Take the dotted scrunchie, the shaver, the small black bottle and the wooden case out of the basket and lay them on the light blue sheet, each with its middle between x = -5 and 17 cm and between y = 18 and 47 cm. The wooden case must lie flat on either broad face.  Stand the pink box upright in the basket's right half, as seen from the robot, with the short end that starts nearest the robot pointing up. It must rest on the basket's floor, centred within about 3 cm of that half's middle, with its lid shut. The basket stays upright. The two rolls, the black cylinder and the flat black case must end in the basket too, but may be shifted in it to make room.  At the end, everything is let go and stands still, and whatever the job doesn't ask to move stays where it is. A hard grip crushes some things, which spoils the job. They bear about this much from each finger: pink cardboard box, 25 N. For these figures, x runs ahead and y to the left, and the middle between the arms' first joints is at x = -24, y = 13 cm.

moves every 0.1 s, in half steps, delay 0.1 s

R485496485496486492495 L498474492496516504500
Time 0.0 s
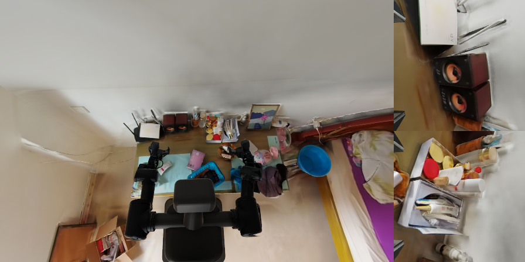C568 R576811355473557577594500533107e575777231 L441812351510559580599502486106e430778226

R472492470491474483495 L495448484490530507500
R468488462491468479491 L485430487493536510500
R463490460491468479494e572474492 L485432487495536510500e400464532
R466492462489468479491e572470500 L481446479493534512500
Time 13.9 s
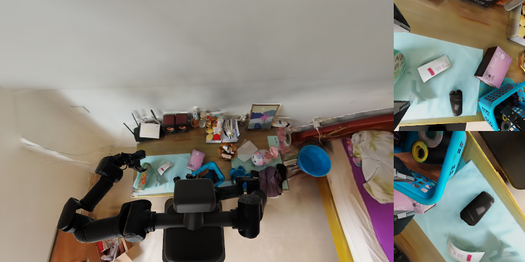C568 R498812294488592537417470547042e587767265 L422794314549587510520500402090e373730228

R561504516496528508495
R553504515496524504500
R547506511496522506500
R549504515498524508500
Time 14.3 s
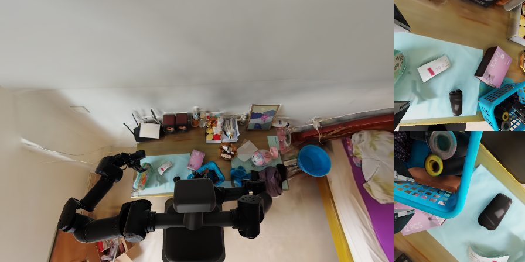C568 R508812297489592537428467561037e594765261 L422794314549587510520500402090e373730228

R551506513496522504500
R528504506496512502500
R522502507498510504494e515498481
R524502507500512504494e515496479
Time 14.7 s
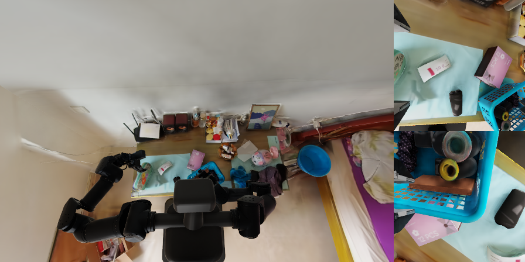C568 R516813300491592537437466570037e599763258 L422794314549587510520500402090e373730228

R528504504498512502500
R520504503498508502500
R516502503498508502500
R514502503498508502500
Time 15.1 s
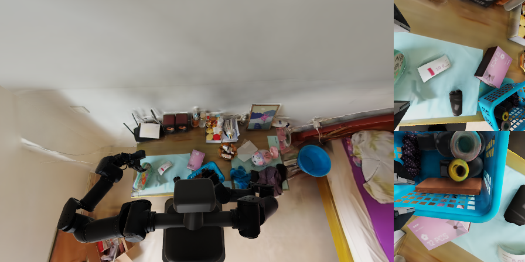C568 R520813302492593537443465574032e601762255 L422794314549587510520500402090e373730228

R514502503500506502500
R514502503500506502500
R514502501498506502500
R506500500
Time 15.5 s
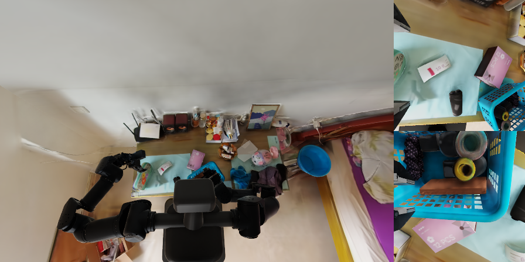C568 R523814303492593537447465577032e602761255 L422794314549587510520500402090e373730228

hold
hold
hold
R506528506498500502500
R511558513496498504500
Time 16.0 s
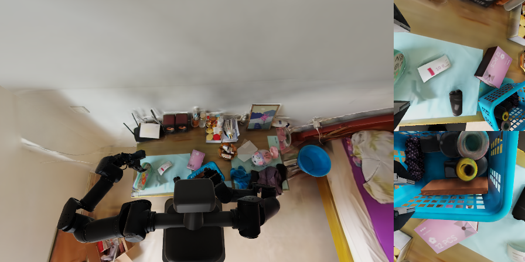C568 R523814303491593537448464578032e603761254 L422794314549587510520500402090e373730228

R519556513
R519550511498500502500
R513550511496498504500
R519546511
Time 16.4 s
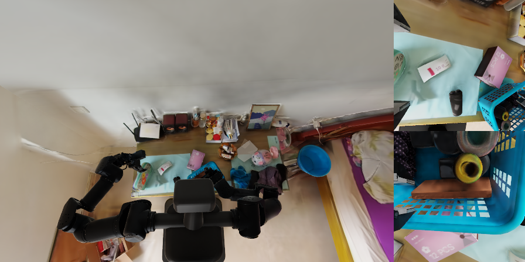C568 R525825305487593535448464578032e605760253 L422794314549587510520500402090e373730228

R515534511498500500500
R508524504
R506520504
R502520502
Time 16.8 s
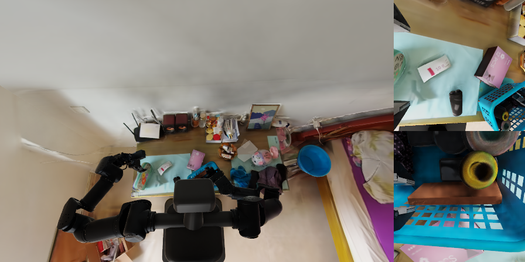C568 R527831307486593533448465578032e605760253 L422794314549587510520500402090e373730228

R502520502
R500518502
R500516500
R500516500
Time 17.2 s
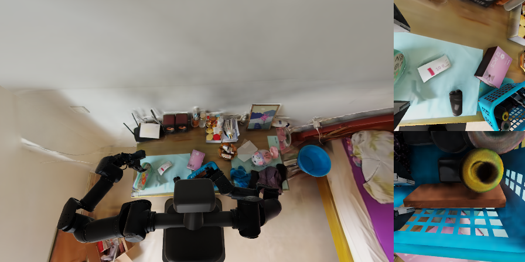C568 R527834307487593533448465578032e605760253 L422794314549587510520500402090e373730228

R502518498
R502512498
R502506498
R502506496
